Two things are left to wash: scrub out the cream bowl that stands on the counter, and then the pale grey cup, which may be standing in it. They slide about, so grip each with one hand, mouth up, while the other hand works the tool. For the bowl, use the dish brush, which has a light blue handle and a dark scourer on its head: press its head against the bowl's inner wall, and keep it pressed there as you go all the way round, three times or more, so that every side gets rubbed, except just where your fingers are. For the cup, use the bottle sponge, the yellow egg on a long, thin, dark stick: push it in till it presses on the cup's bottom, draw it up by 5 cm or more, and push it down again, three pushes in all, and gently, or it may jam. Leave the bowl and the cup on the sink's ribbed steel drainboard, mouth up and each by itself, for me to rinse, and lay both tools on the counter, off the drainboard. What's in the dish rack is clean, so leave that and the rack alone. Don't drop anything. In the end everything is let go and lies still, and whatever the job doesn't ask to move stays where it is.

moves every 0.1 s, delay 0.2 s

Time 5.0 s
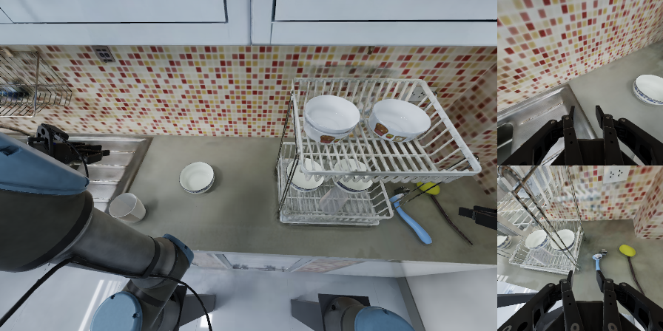C555 R645634294476575561597515520051 L347646365533566568586509450044

R518569510502484491500 L465534518507503502500
R515568510502486493500 L469532516506503501500
R509558508502490495500 L478527513504501501500
R505550505501494497500 L482523511
R501532502 L491516508
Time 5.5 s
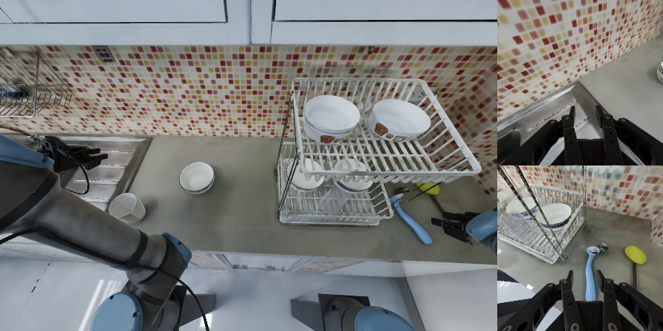C555 R652665299471576558591502542051 L332661373535558573583517447044

R500523501 L496512506
R499509501 L499506503
R499505501 L499502501
hold
hold
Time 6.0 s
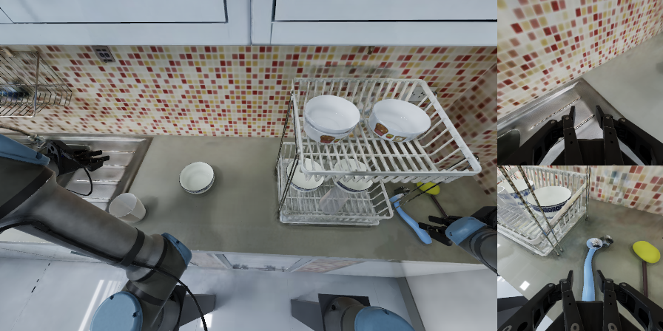C555 R653674299471577557590501544051 L330666375535558574583517447044

hold
R502506501 L506499498499502501500
R503512502 L512499496499504501500
R506525504500499500500 L528497492497510503500
R507533505 L539496488495514504500
R505534504 L552494484493522506500
R503529504 L556495481493527506500
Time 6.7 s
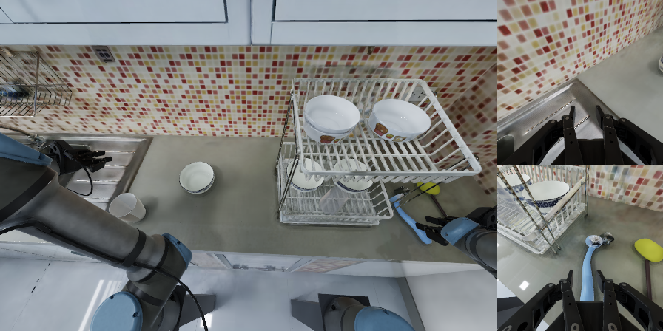C555 R654682301471577557589501545051 L338665373540562567577517438044

R501520502 L557494481493533506500
R500514502 L554494482494535506500
R500505500500500500460 L551494483495537505500
R500502500500500500460 L551495483496538503500
R500499500500500500460 L549496483496539500500
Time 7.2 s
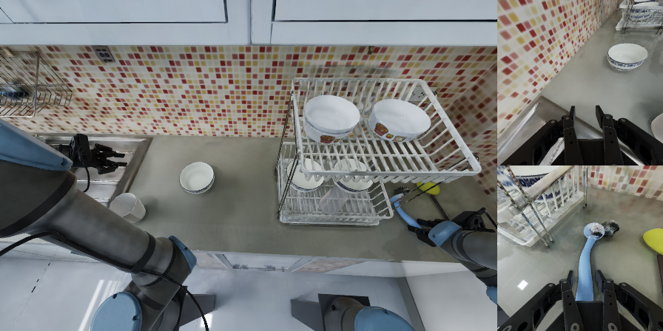C555 R655691302471577557589501545050 L363663364560572534535515408044

R500499500500500500467 L549497483497539499500
R500491500500500500472 L549498482498540496500
R500484500500500500472 L549498482498540495500
R501471500500500499472 L550499481498539492500
R501465501 L552499481498538491500
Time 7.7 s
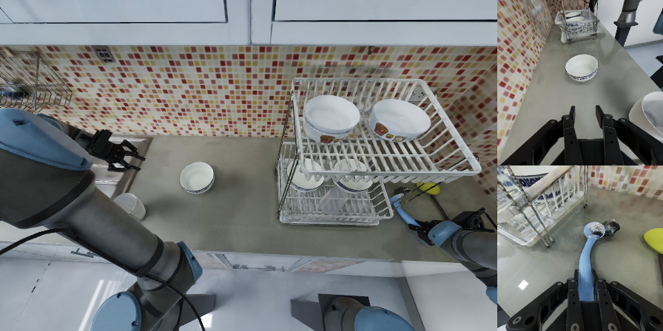C555 R655688302470577557589501545029 L386661356570570489474511404044

R501466501 L554500480499535490500
R500473501 L555502480499532490500
R500486500 L548505482499522492500
R501493501 L542508484499515494500
L526509489499506497500
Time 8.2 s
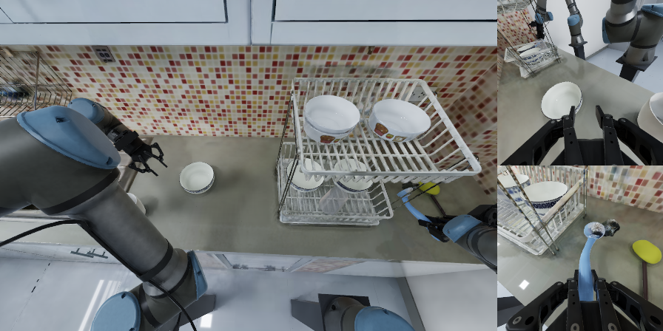C555 R655676302471577557589500545029 L411661347563560451430516430044

L517509492
L506505497
L504502498
hold
hold
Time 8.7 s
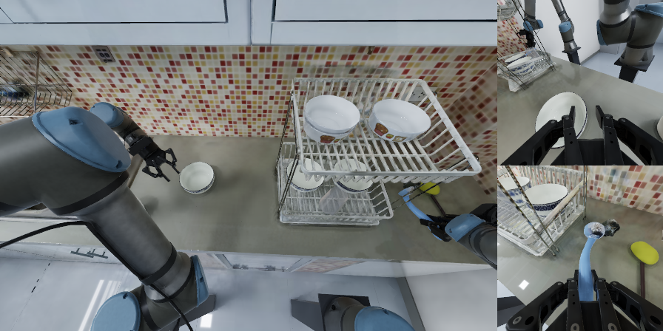C555 R655675302471577557589500545029 L418664343562558447427517434044

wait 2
R496498497498502502490 L502505499
R492496493496505504490 L504511497
R482490485491512508490 L508522494
R476486478488518511490 L511529492
R468479470484525514490 L511529492
R466477466483529514490 L509525493
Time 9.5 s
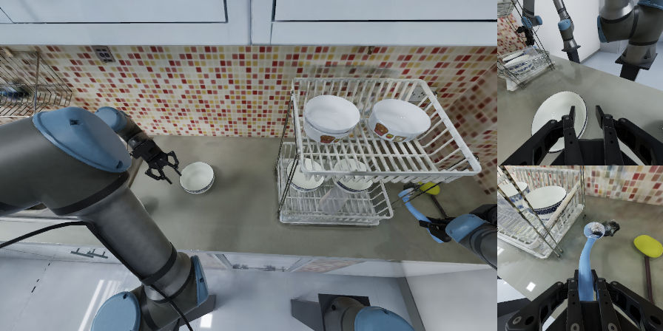C555 R650673297471580553594512532029 L421671341562558447427517434044

R463475464484532514490 L506517495
R463476464486533513490 L504512496
R462477465488533514490 L502505498500500500460
R462479466488533513490 L501503499500500500460
R460481469490534514490 L500501500500500500460
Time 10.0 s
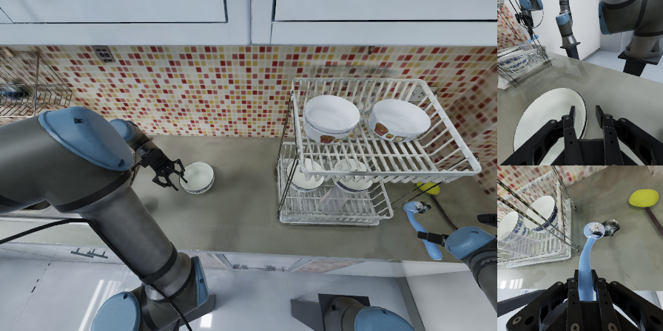C555 R631661280477586546589538474029 L423678339562558447427517434036

R459483472492534514490 L500500500500500500471
R454486477494532517490 L500500500500500500486
R451487481495530518490 L500500500500500500493
R443487489495525522490 L500495500500500500493
R439487494495521524490 L500491500500500500493
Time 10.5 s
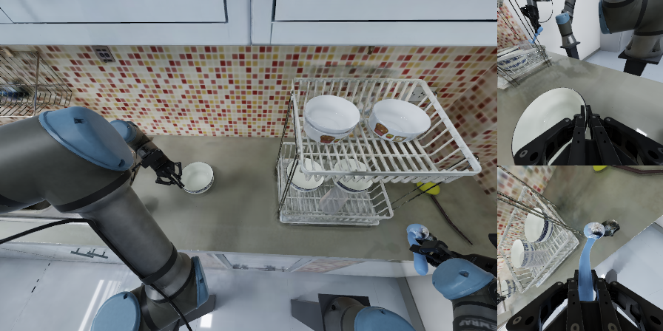C555 R613654270479586546556550434029 L424678339562558447427517434007

R432485500495513527490 L506482493
R429484503494507527490 L513476487
R427480504493498526490 L526479472
R428479502492493524490 L534487463
R430477498492488521490 L538496458
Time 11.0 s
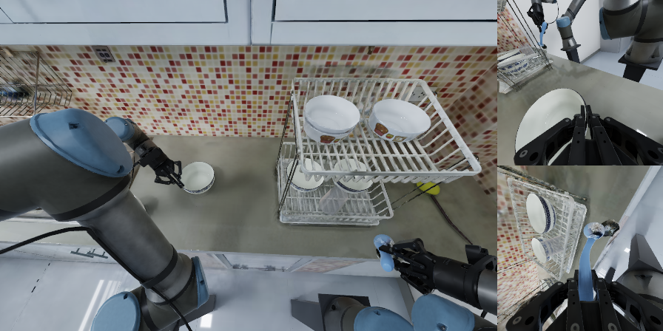C555 R582647270454577545519557420029 L428671335562558447427517434007

R431477496491485519490 L537499461
R434479492491482515490 L531506467
R436480490492480513490 L526510472
R440485486494478509490 L515516483
R441488485495477507490 L509519491
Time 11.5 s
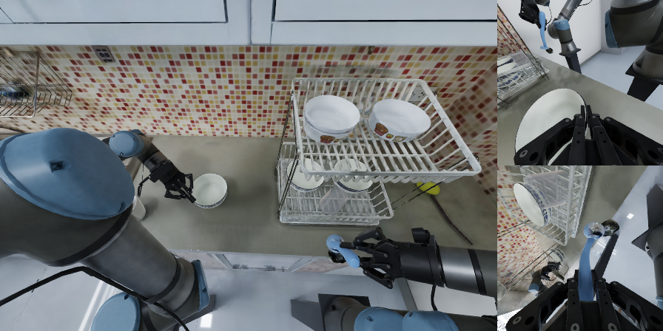C555 R551637268426564520523552418029 L443672317562558447427517434007

R444493483498478504490 L502516498
R445495483500479502490 L502512499
R446497484502482501490 L500505500
R445496485503484501490 L500503500
R442494489504489502490
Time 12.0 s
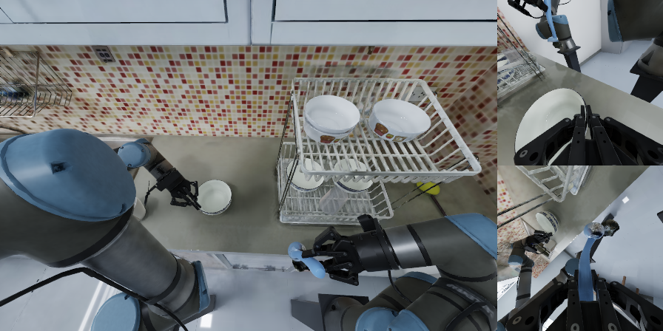C555 R525633261420559491547552429029 L445678315562558448427517434007

R440492493505493503490
R435488504504501504490
R433484513503507504490
R433482527501515503490
R437481536500519503490
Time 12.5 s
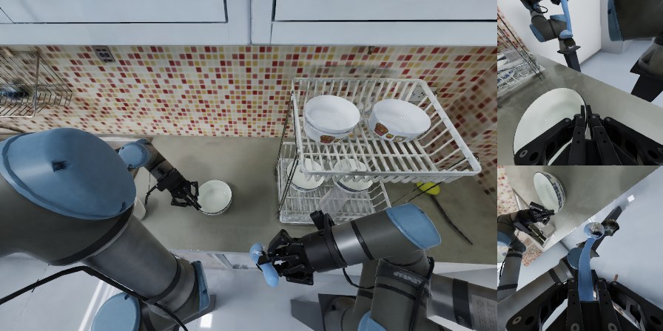C555 R496628261418556490549559436029 L445678315562558447427517434007

R443484547499524502490
R447485553499526502490
R454489559500528502490
R458491562500529502490
R466495566500530503490
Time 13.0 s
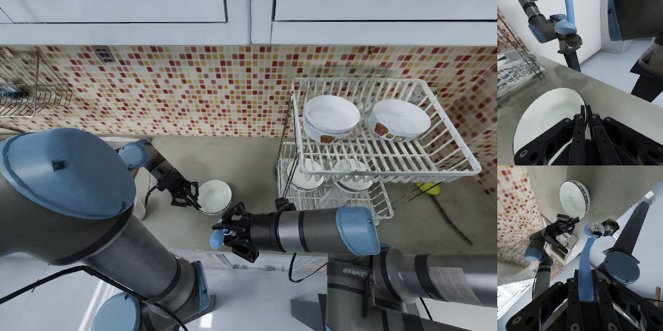C555 R468621285419553524516560422029 L445678315562558447427517434007

R470497568500531503490
R478502569502531503490
R483504569502531503490
R490509559503526503490
R496511550502522502490
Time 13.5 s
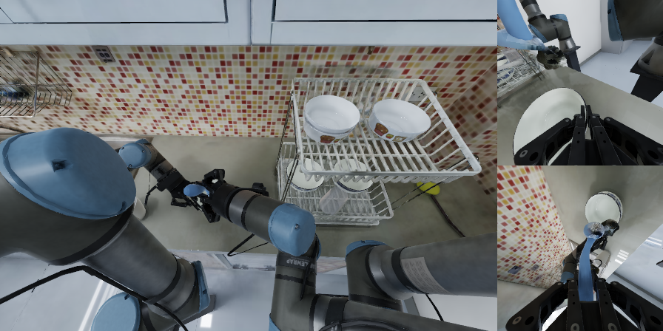C555 R457620313435550558479561424029 L445678315562558447427517434007

R500512531502513501490
R501511519501508501490
R501507507
R502503503
R502500501
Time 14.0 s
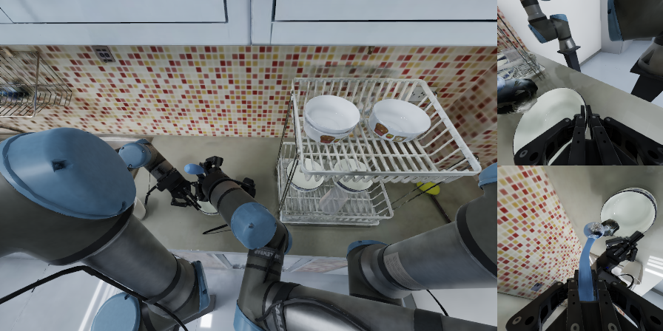C555 R456625327448547572462562432029 L445678315562558447427517434007

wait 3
R500505500
R498511498500502500490
R495524497
R493533496
R492541497
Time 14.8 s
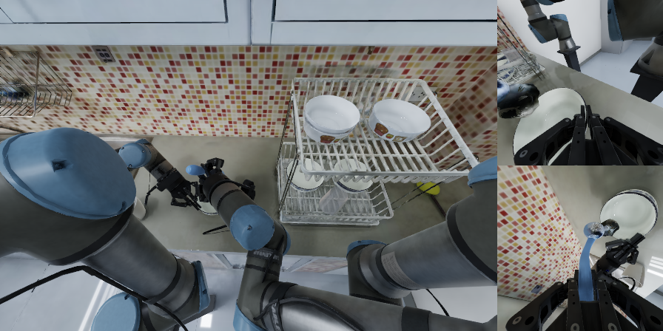C555 R456629327449546573461562433029 L445678315562558447427517434007

R491542497
R493539497493499502490
R496534497488499505490
R504522495484500500490
R510514493485501494490
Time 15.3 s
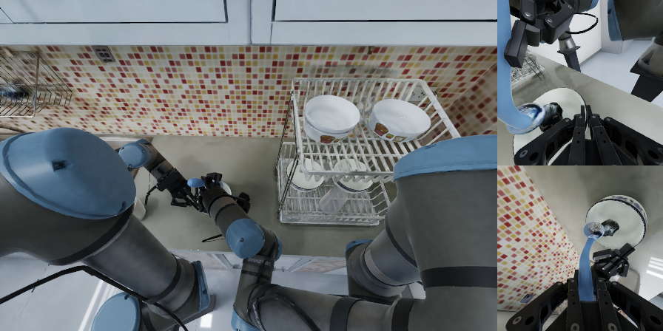C555 R453646326448550569459556428029 L445678315562558447427517434007

R512504493495501483490
R509502495506499476490
R504501497519497474490
R501502499523495478490
R497505504525495487490
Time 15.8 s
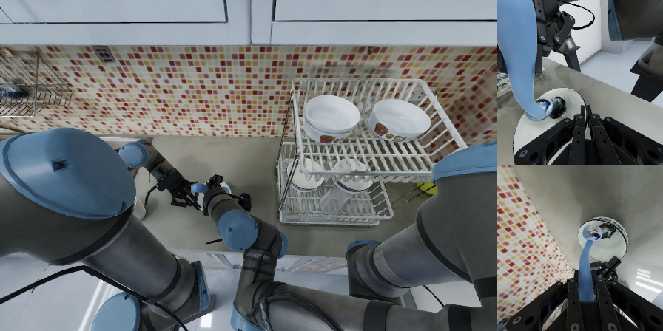C555 R457650323463564568475563427029 L445678315562558447427517434007

R495505508524494493490
R488504508519495503490
R483503506515495509490
R481500504507497520490
R483497503503497525490
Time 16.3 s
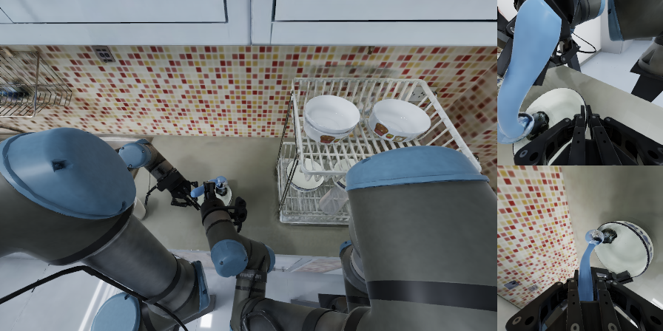C555 R453652326461540583484586451029 L445678315562558448427517434007

R489494501493497529490
R493494501488496530490
R500494502481495529490
R503495504478495527490
R506498504474494520490
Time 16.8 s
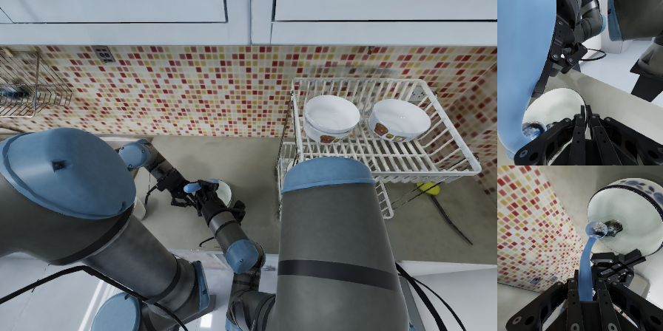C555 R448650327443525578451566443029 L445678315562558447427517434007

R506499504473494516490
R507501500475495505490
R506503496478496497490
R508502491485497486490
R510502489491498480490
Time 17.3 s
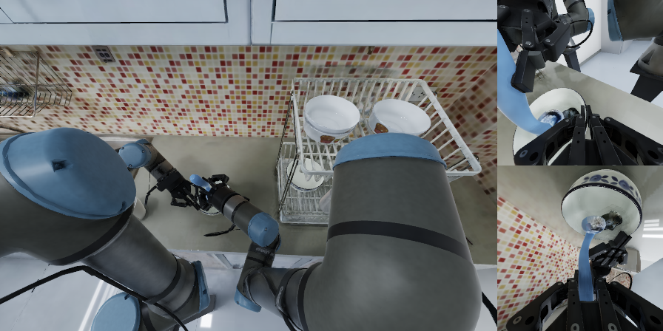C555 R451650328432542560447529420028 L445678315562558447427517434007

R512499490501499474490
R511499491507499471490
R508499494515498470490
R505499495519497471490
R502501498523496475490
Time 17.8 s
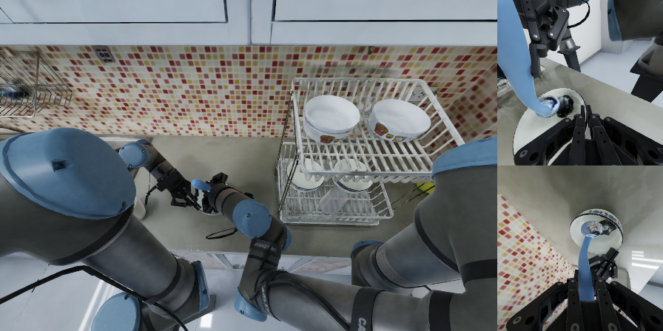C555 R456651324453565560463547420028 L445678315562558447427517434007

R500502499525495478490
R497504503525495486490
R494505507524494492490
R488505508519495504490
R483503506516495510490
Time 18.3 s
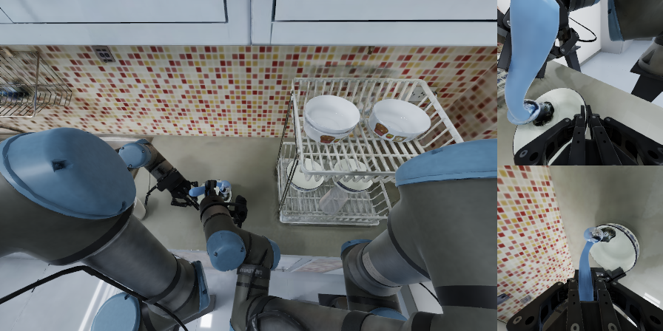C555 R455652325465547581487583446028 L445678315562558448427518433007

R482500503508497520490
R483497502502497524490
R489494502493496530490
R493493502488496531490
R500494503481495529490
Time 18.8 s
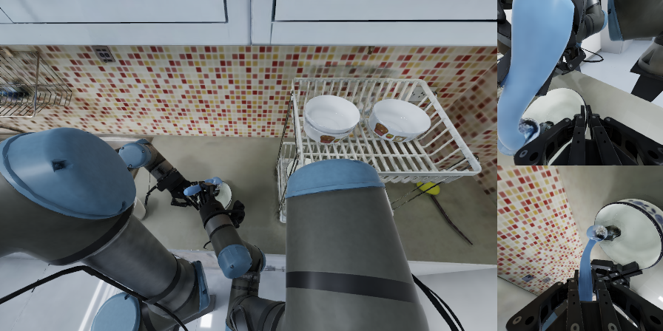C555 R449651327450527582464580452028 L445678315562558448427517434007

R503496503477495526490
R507498504474494520490
R506499504473494516490
R507501501474495506490
R506502497477496498490
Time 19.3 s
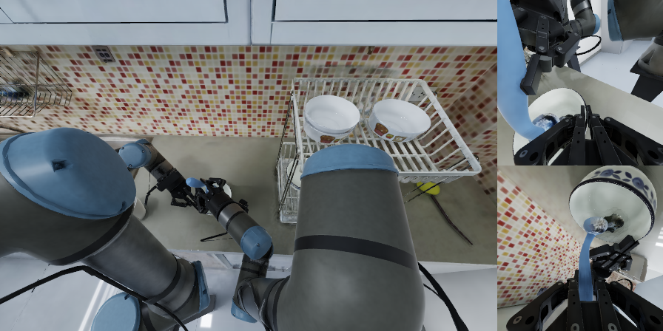C555 R450650328433532567445540427028 L445678315562558447427517434007

R508502492485497486490
R510502490492498479490
R511500489501498473490
R511499490507499471490
R508499493515498470490
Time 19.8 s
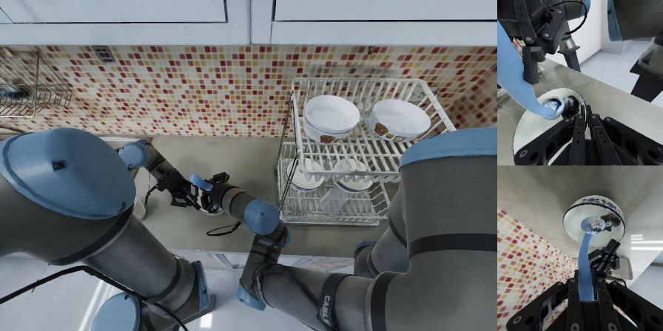C555 R454651325442559556454533417028 L445678315562558447427517434007

R505499495519498471490
R501501497523496475490
R500502499525495478490
R496505503526494486490
R494505507525494492490
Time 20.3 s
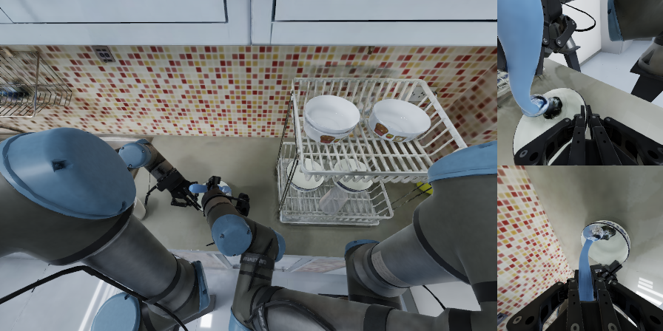C555 R457651323466560572480571432028 L445678315562558447427517434007

R495504505515496498490
R498502502506499499490
hold
hold
hold
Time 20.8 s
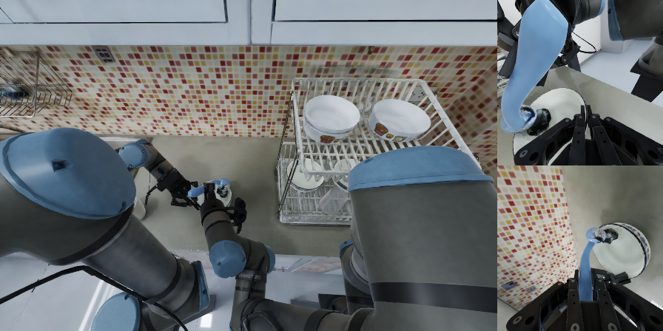C555 R455653325466546582488585448028 L445678315562558448427518434007

R493500502505498505490
R485500504509496511490
R482499504507496520490
R484497502502496525490
R490495501493497529490
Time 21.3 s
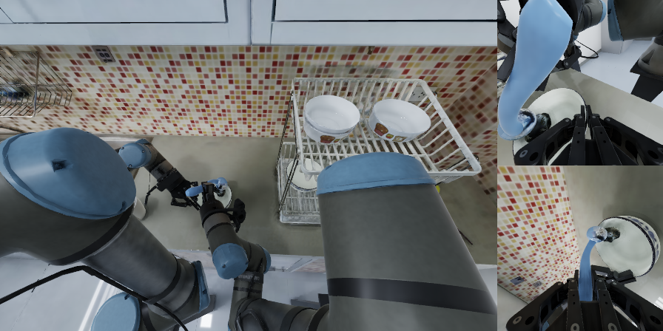C555 R451652326458534584479587454028 L445678315562558447427517434007

R493494501488496530490
R500494503480496529490
R504495504477495527490
R507497505473494521490
R506499504473494517490
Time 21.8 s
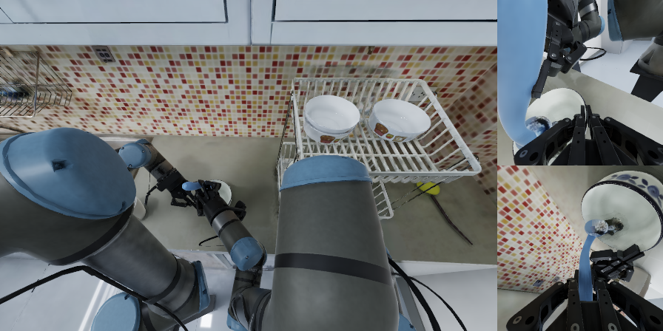C555 R449650327440527575447557437028 L445678315562558447427517434007

R507501502474495506490
R506503497477495497490
R508502493485496485490
R509502490492498479490
R510500489502499474490
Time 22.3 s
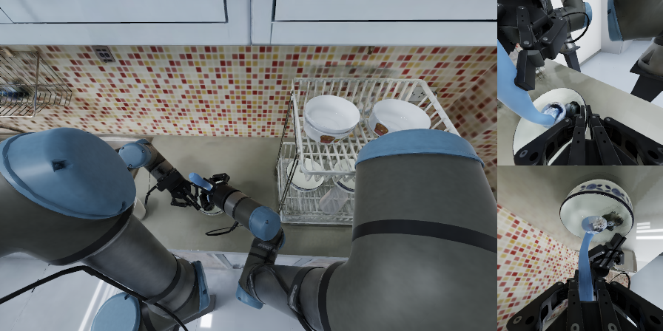C555 R452651328433548556449525418028 L445678315562558447427517434007

R510499489507499471490
R508499492515498470490
R505499495519498470490
R501501498524496475490
R500502499526495478490
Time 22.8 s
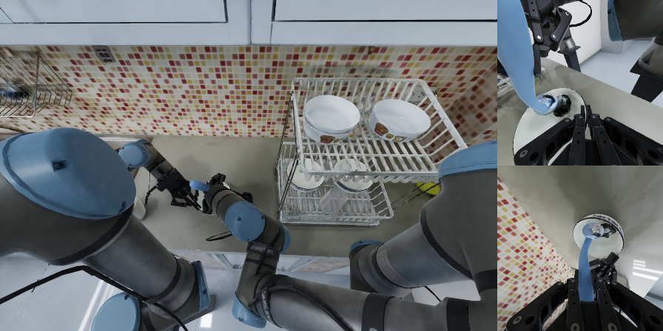C555 R457651324459565564469556423028 L445678315562558447427517434007

R496504502526494487490
R494505505525494492490
R488505507519495503490
R483503506515495510490
R482499505507496520490
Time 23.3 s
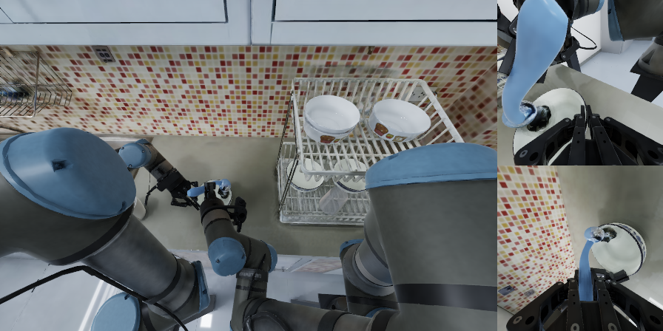C555 R454653325464544583488585449028 L445678315562558448427518434007

R484497503502496525490
R490495502493497529490
R494494501487496531490
R501494502480496529490
R504495504477495527490
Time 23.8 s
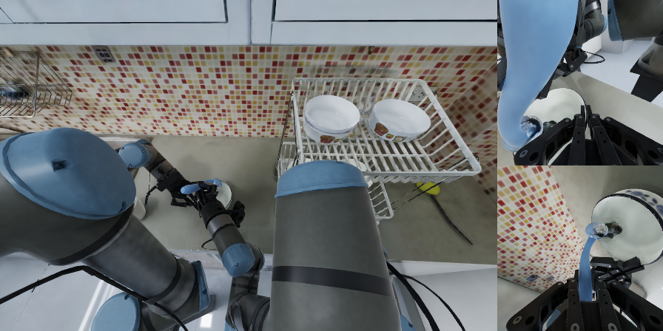C555 R448651327445526579454570445027 L445678315562558447427517434007

R506497505474494521490
R506499505472494517490
R507502502474495506490
R507503498477495497490
R508502493485496485490
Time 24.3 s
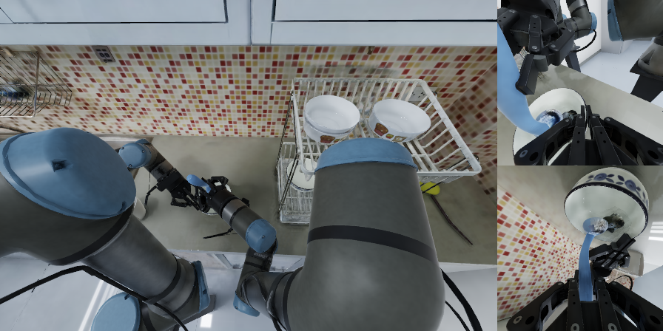C555 R451650329431536563445531423027 L445678315562558447427517434007

R509501491491498479490
R509499489502499474490
R510499489508499471490
R507499491515498470490
R505499494519498471490
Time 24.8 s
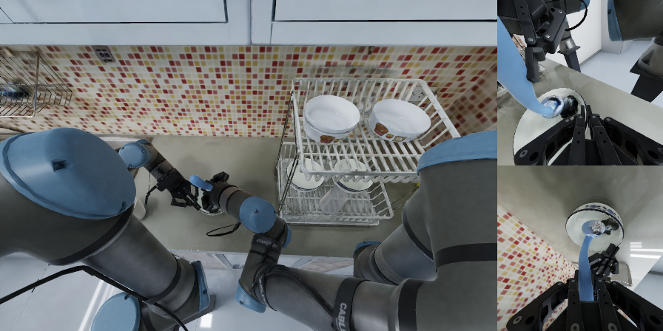C555 R456652324450564558461543419028 L445678315562558447427517434007

R501501497524496475490
R500502499526495478490
R496505503526494486490
R493506505525494492490
R488501506512497512490
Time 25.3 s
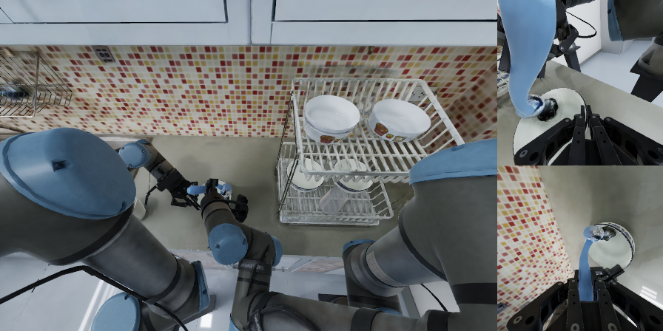C555 R456652324467555577485577438028 L445678315562558448427517434007

R484496503500498527490
R490486503485500531490
R498482501479500523490
R506467502483500512490
R507461502492500505490
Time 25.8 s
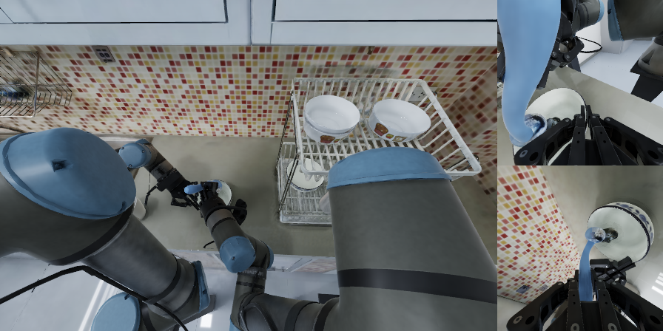C555 R452649326451544576463568437027 L445678315562558447427517434007

R507452503 L500495500
R507449503 L500491500
R507449502 L500483500
R507453502 L500479501
R505464502 L500480501
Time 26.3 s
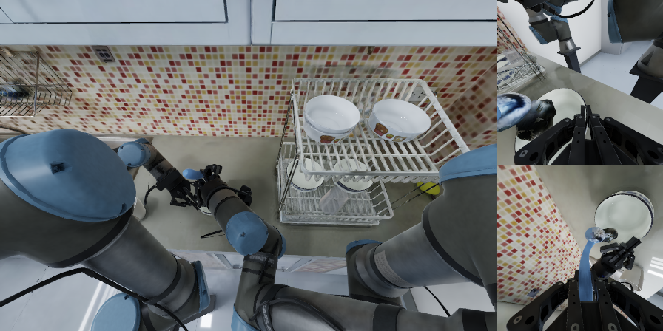C555 R455629327450547572460562432027 L445675315562558447427517434007

R504474502 L500484501
R502488500 L500492501
R501494500 L500496501
hold
hold
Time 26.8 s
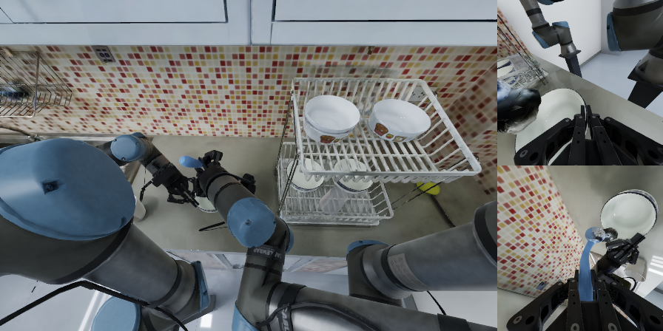C555 R457618327449547572460562432027 L445669315562558447427517434007

hold
L494499504500499500494
L489499506500498500494
L474499513500494500494
L464500518500492500494
L449500526500487500494
L444500528500485500494
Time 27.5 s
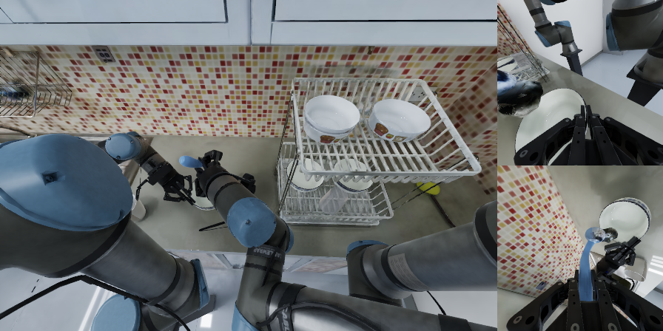C555 R457618327449547572460562432027 L437669319565558451432517429007

R503506501501498497490 L441500530500481500494
R506513502501496494490 L442500530500480500494
R513527504502491485490 L442500530500479500494
R517537506502487478490 L442500530500478500494
R521545507503481469490 L442500530500477500494
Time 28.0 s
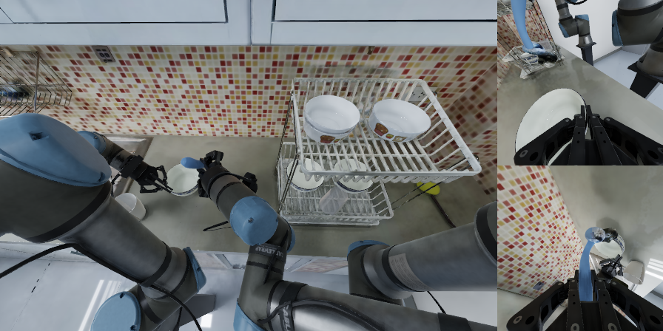C555 R459622328449550570468565431027 L411669333576559472454517413007

R521545507503479465490 L442500529500476499494
R521544506504477462490 L442501529500476499494
R520541507504478462490 L442502530500476500494
R519540506504477462490 L442502530500476500494
R518539506504477462490 L442502530500476500494
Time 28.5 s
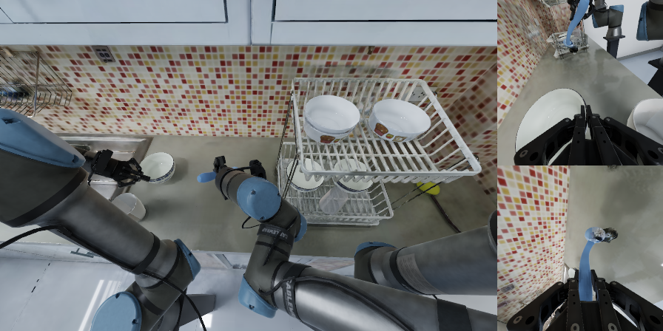C555 R468642331462572558530569434027 L385669347581558501489517402007

R518539506504477461490 L441502530500476500494
R519538507504477461490 L441503530500477500494
R519539507504477461490 L440504530500478500494
R518540506504476462490 L440505530500479499494
R517542506504477463490 L442507529500482500494
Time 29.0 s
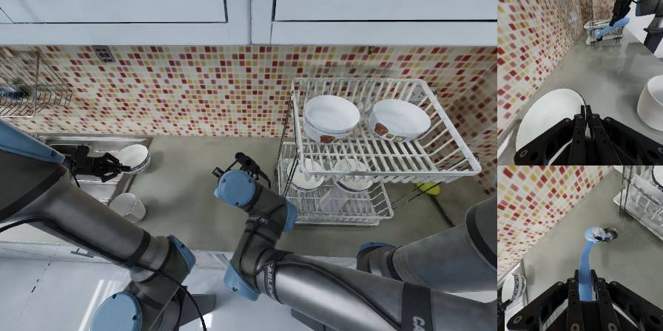C555 R477659334491584554585535460027 L358670361575558531526517405006

R518543506504478463490 L444508527500484500494
R516542506504481468490 L451510524500487500494
R514540505503483472490 L457511521500489499494
R510535503502488480490 L469514515500493499494
R508532502502491485490 L477516511500495500494
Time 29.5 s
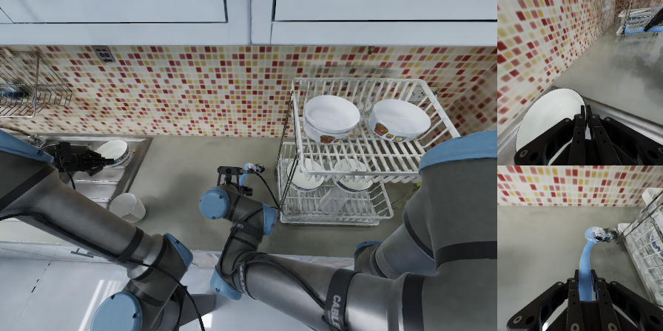C555 R485678337517579559599485491027 L334674373565558548548517414006

R504524501501496493490 L488515506
R502518500500498497490 L494512503
R500508500500500500523 L498506500500500500538
R500504500500500500523 L500503499500500500538
R501501500500500500523 L500502499500500500538
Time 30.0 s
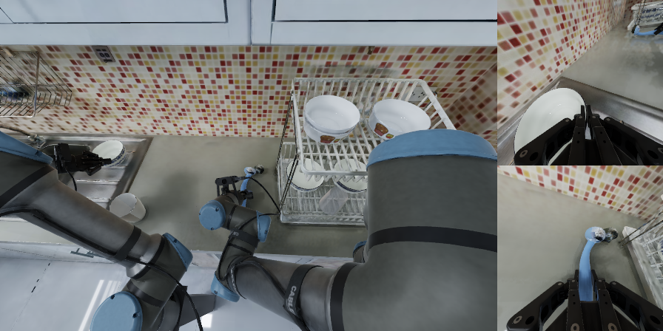C555 R487687337522575562596473499027 L328679376563558551552517416007

R501501500500500499515 L500502500500500500526
L499501500500500500514
hold
hold
hold
